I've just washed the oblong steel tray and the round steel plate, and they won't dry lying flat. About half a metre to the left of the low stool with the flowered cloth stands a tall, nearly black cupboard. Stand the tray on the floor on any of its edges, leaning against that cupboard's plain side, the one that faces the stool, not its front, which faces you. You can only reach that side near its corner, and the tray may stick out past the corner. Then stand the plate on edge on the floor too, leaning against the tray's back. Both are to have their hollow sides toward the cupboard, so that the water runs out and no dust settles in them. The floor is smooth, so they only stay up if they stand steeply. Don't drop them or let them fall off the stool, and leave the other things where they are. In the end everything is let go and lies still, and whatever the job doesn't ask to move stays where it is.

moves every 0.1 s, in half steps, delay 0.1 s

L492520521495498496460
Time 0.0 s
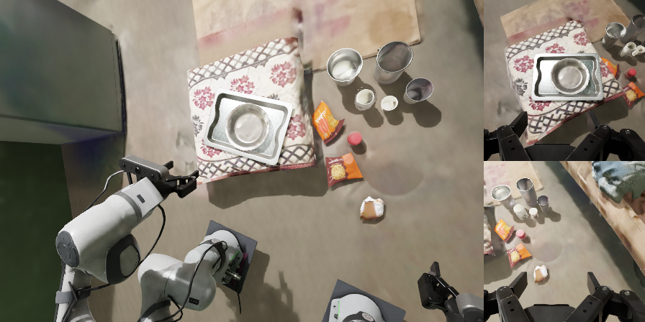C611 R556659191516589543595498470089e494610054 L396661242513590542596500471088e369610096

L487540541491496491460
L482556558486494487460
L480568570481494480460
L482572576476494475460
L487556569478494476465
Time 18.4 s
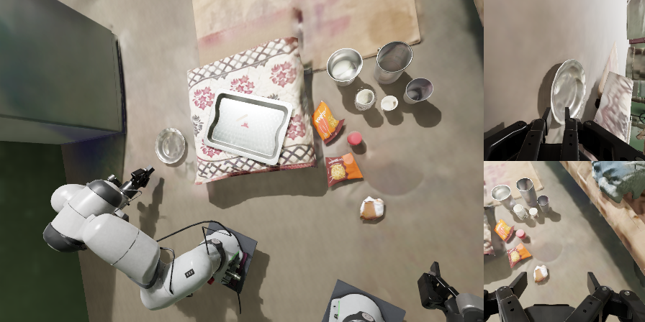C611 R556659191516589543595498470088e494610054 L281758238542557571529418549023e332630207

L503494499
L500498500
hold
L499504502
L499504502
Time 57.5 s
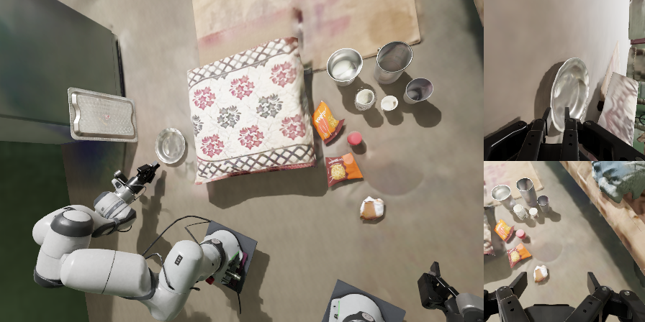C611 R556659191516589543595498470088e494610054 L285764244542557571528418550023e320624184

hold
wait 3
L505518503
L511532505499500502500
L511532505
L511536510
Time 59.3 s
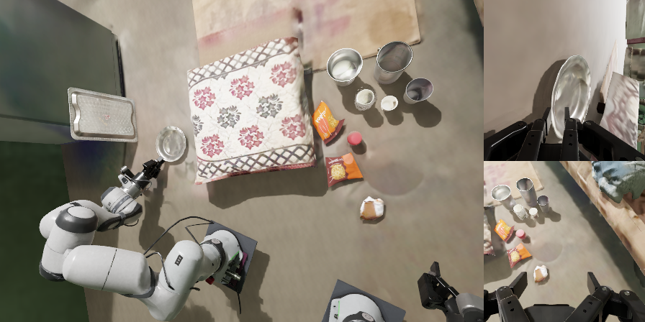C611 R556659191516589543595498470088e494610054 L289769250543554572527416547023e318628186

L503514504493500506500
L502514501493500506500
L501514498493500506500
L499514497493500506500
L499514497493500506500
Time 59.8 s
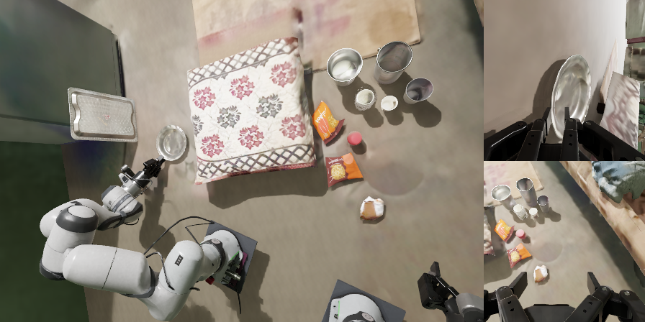C611 R556659191516589543595498470088e494610054 L290769251543555572527416547023e319628187

L501510498494500504500
L503506499
hold
L502500496
L502498496
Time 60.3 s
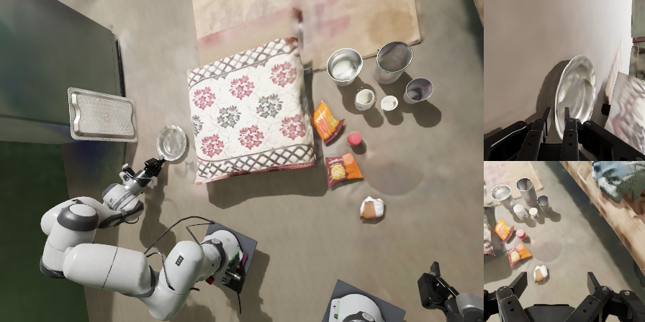C611 R556659191516589543595498470088e494610054 L290771251542557570529418549023e319628188

L500496496
L500496496
L499496497
L501496498
L500494500
L500494500
L500494500
L500494500
L502494501
L502496501
hold
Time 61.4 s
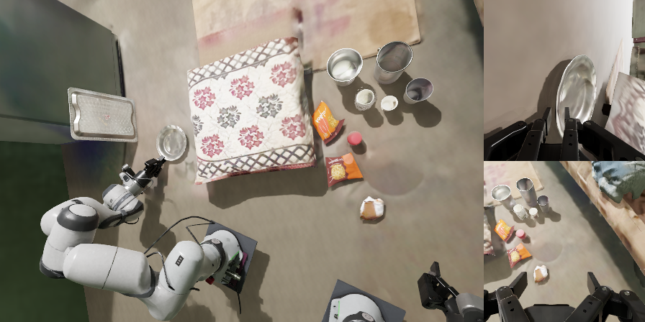C611 R556659191516589543595498470088e494610054 L290771251541558570529418550023e319628188

hold
L502498501500500500476
L502500501500500500476
L502500501500500500478
L502500501500500500488
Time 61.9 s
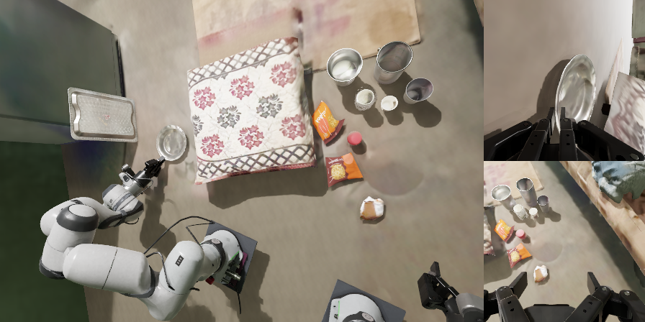C611 R556659191516589543595498470088e494610054 L290771251541558570529418550008e319628188

hold
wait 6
L502488501
L504476502
L508448511
L513424519
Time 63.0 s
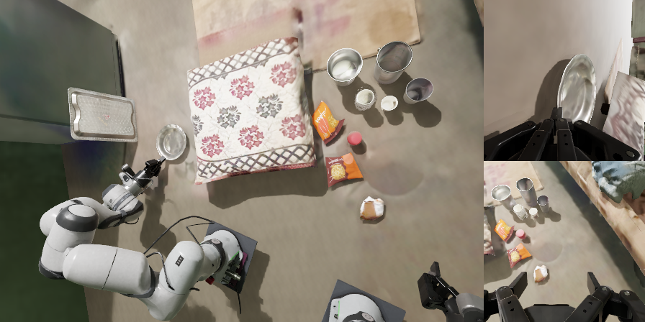C611 R556659191516589543595498470088e494610054 L290769251542558570529418550003e321626188

L518390528
L522364533
L518390522
L516428508
L512468493
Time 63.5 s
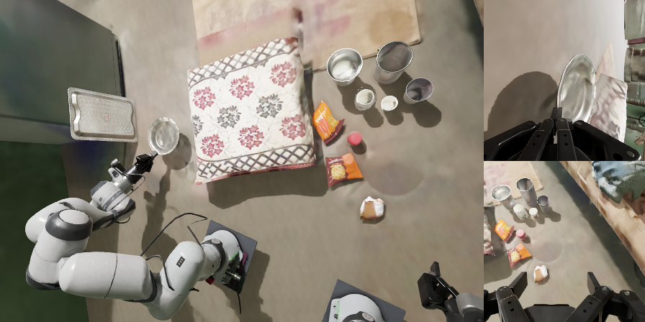C611 R556659191516589543595498470088e494610054 L292752258541557571530418549003e328615187

L509494486
L503504488
L502504492
L498502495
hold
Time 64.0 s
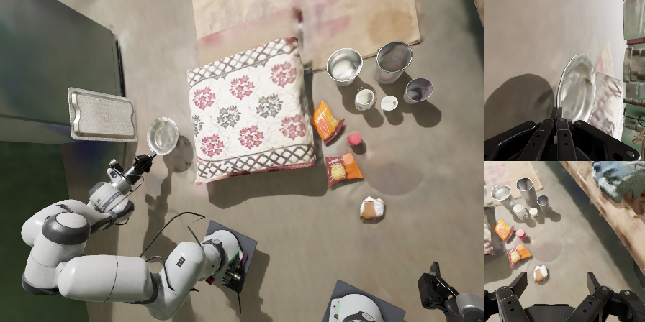C611 R556659191516589543595498470088e494610054 L294749256541558571529418550003e330612186

hold
L497498501
L496498503
L496498505
L496498503
L496498503
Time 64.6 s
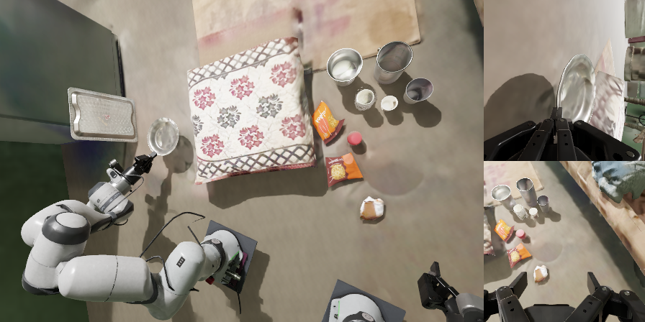C611 R556659191516589543595498470088e494610054 L294749256541558570530419550003e330612186

hold
hold
hold
hold
hold
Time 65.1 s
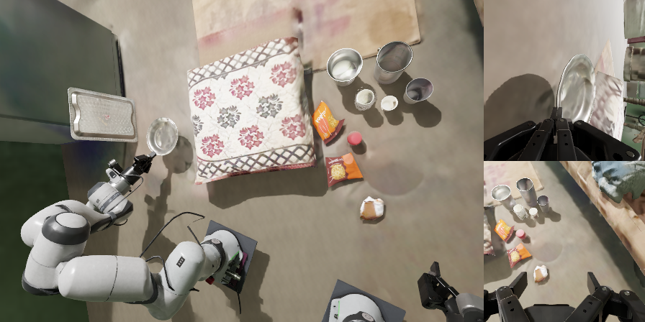C611 R556659191516589543595498470088e494610054 L293749256541558570529419550003e330612186

hold
L501526503503498499496
L499550502504498497496
L499574502
L496584503
L495574506
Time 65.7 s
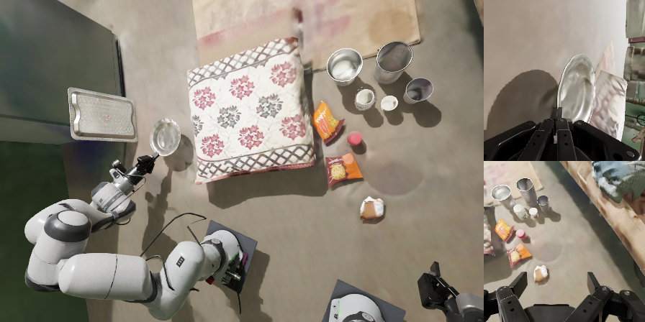C611 R556659191516589543595498470088e494610054 L294753255542557570527418551003e328615186

L491564509505498504496
L489552510505498504496
L488542512506498507496
L487532509506498507496
L489528508506498507496
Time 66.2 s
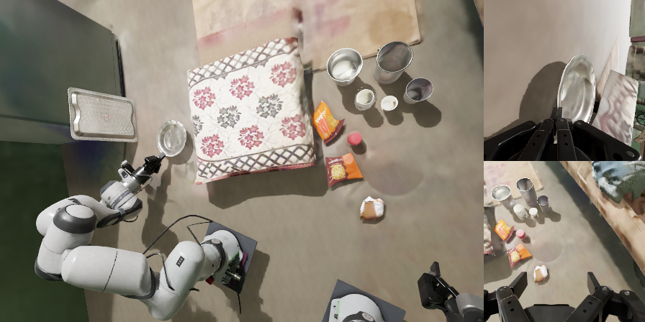C611 R556659191516589543595498470088e494610054 L295765255544556570526418550003e323624189

L490526506504498506496
L490524506504498506496
L490522506504498506496
L491522505503498508496
L493522506503498508496
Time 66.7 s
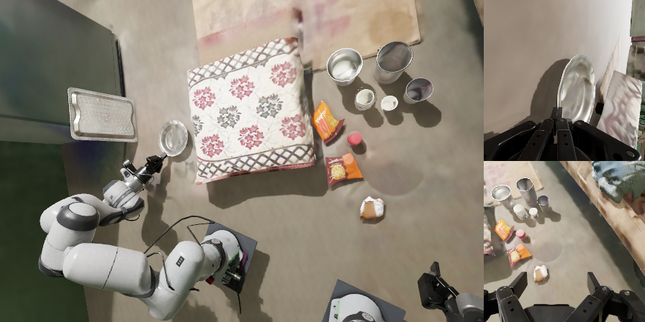C611 R556659191516589543595498470088e494610054 L294768256544556570526417550003e321627189

L493520506503496508496
L493518506503496508496
L492514503503496508520
L492512503503498508520
L492510503503498508520
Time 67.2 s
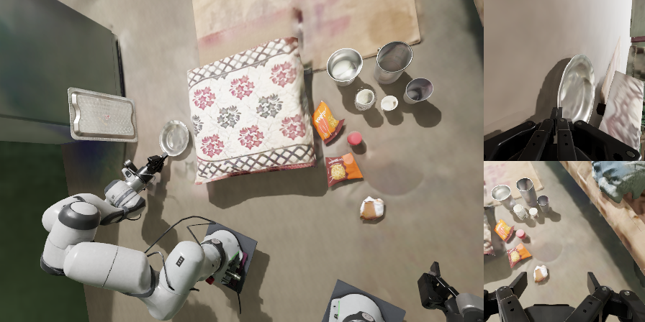C611 R556659191516589543595498470088e494610054 L294770256544556570526417550008e320628190

L492510503503498508511
L495512502503498508500
L496512500502498505500
L496510498
L496508498
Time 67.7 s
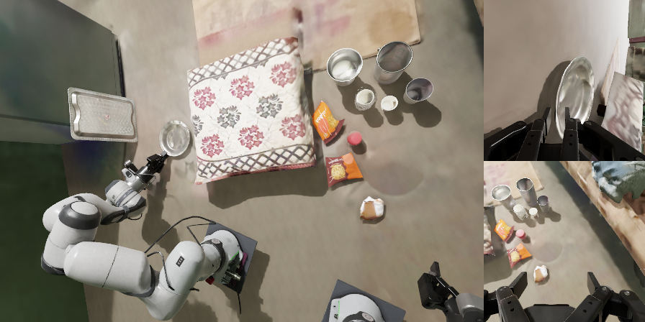C611 R556659191516589543595498470088e494610054 L294771256543555572527417548024e320629190

L496504498
hold
hold
hold
hold
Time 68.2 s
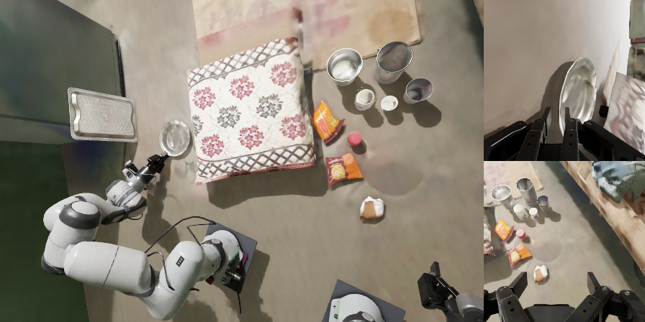C611 R556659191516589543595498470088e494610054 L293772256542556572528417549024e320629190

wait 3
L505498504497500501500
L509498509
L510496511
L513496510
L514496509
L513496506
L510496502
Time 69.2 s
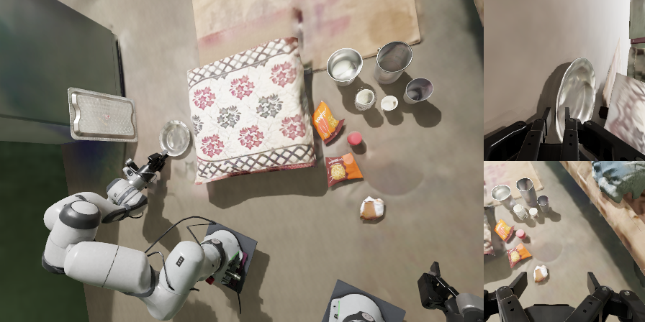C611 R556659191516589543595498470088e494610054 L294772258541556572528417548024e320629190

L509496500
L510496498
L510496498
L510496498
L508496497
L508496497
L504494495
L503496495
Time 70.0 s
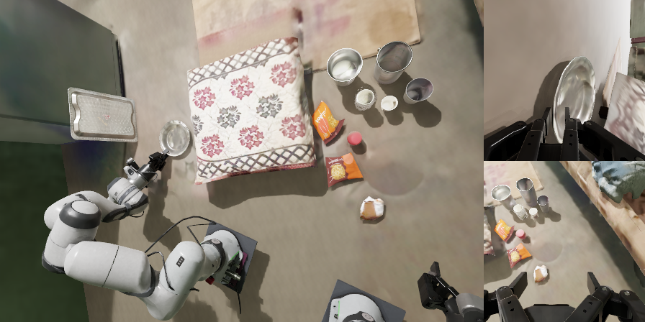C611 R556659191516589543595498470088e494610054 L295772259542556571528417549024e321629191

L500496496
hold
hold
hold
hold
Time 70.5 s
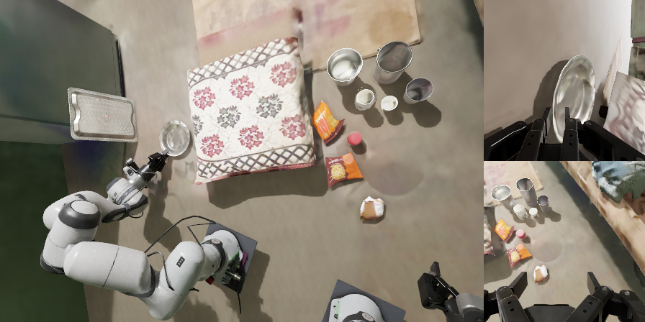C611 R556659191516589543595498470088e494610054 L295771258541557571529418550024e321627191

hold
L499502502
L501504503
L499504502499500502476
L499504502499500502476
L499504502499500502478
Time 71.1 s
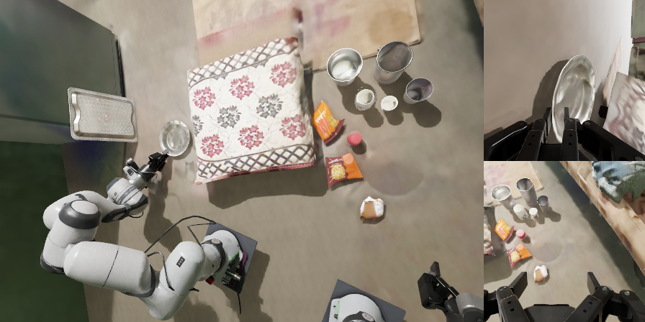C611 R556659191516589543595498470088e494610054 L296771258541557571528418550017e322627191

L499502502499500502487
L499502502500500500493
L498502499500500500493
L498502499500500500493
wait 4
L501490503
L502478505
L507452514
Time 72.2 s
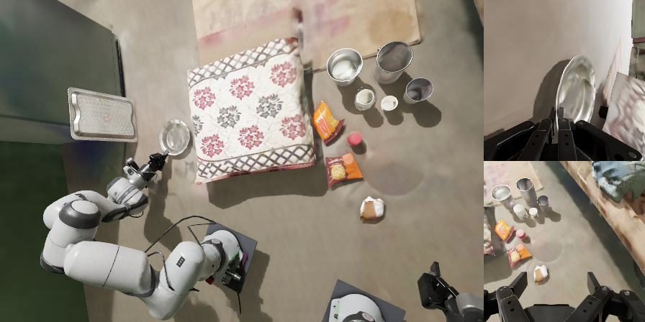C611 R556659191516589543595498470088e494610054 L296771259541557571529418550007e322627191

L512424521
L522388528
L529358532
L528384520498502499495
L525422507
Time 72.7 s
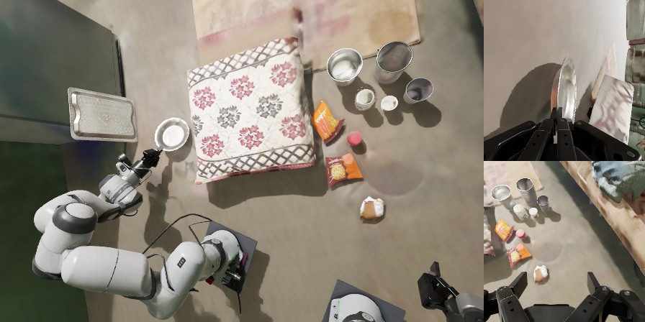C611 R556659191516589543595498470088e494610054 L296757264540557571529418550003e327619191

L521462492
L518488486
L515496487
L511494490
L507492494
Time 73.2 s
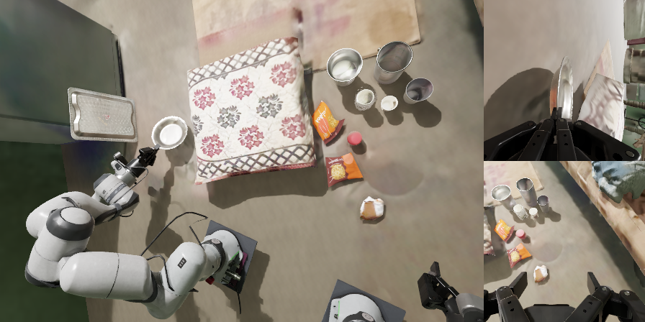C611 R556659191516589543595498470088e494610054 L298751265540558571529418550003e331613190

L504490497
L501490498
L500492500
L500494500
hold
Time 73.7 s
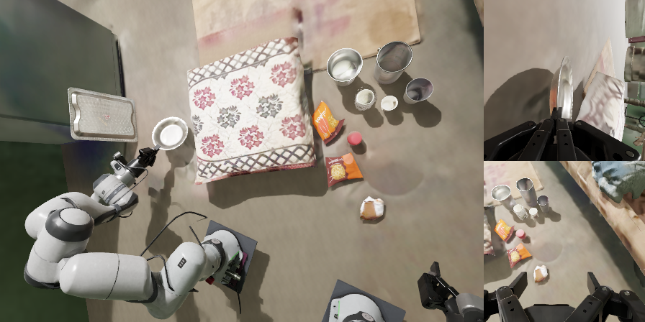C611 R556659191516589543595498470088e494610054 L299750264541558570529419551003e332612189

hold
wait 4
L503498504
hold
hold
hold
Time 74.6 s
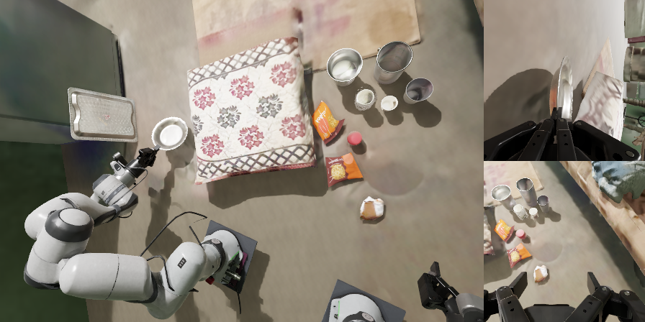C611 R556659191516589543595498470088e494610054 L299750264541558570529418550003e332612189

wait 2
L496474500496496500497
L494448499488492501497
L487436498478484499497
L486432496468476498497
L482444496460470496497
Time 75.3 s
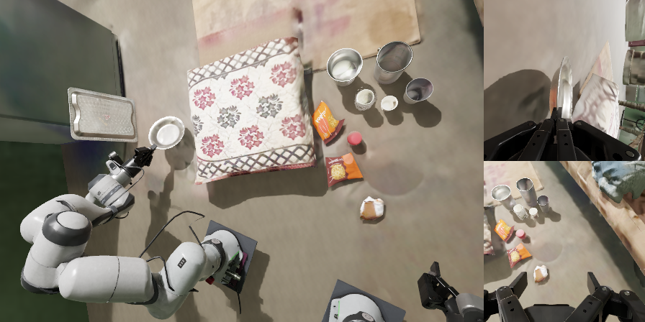C611 R556659191516589543595498470088e494610054 L297744265540560569525420555003e335609187

L481456493454468494497
L473468492454466489497
L465476490456464486497
L456484490459462483497
L448490493463462480497
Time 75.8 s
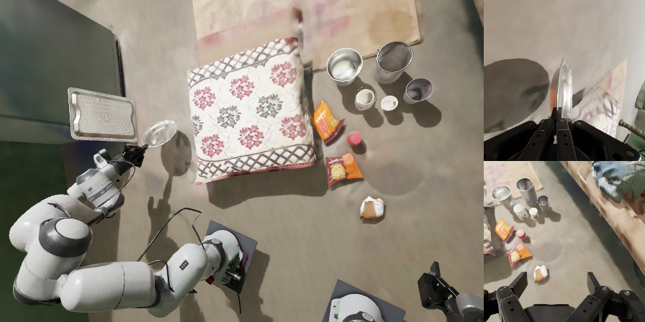C611 R556659191516589543595498470088e494610054 L294735264535573559506436576003e344601186

L443492500466462479497
L443492504467462476497
L446494507472464471497
L449496509475464468497
L447502510478464467497
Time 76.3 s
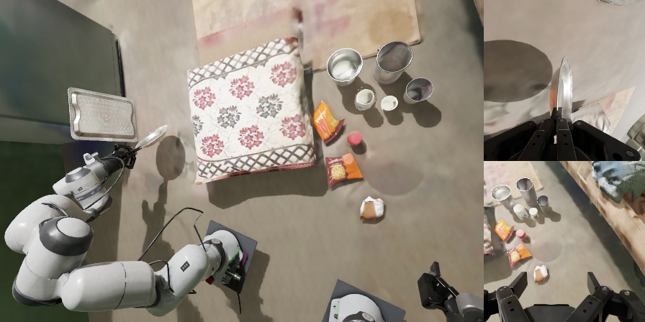C611 R556659191516589543595498470088e494610054 L287732262534578552480452585003e344601187

L447504510479464466497
L448504511481464465497
L448502511484464464497
L447504510488464465497
L444504511490462464497
